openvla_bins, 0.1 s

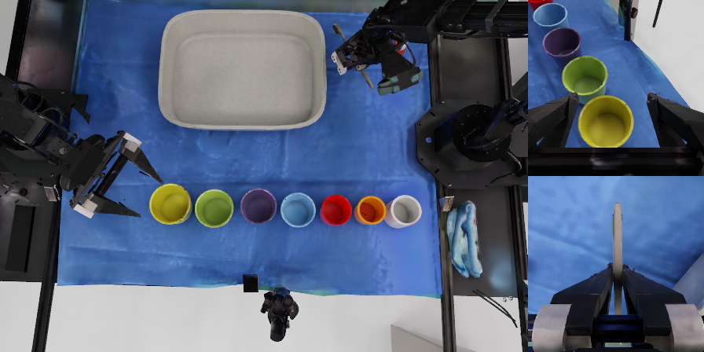R 214 -248 914, -5 18 98, -91 39 -12, 5. L -211 36 725, 73 53 44, -51 84 -16, 64. Camera 896, 0 -21 -98

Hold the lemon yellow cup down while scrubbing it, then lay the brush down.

128 128 131 127 127 128 0 128 128 128 128 128 128 236
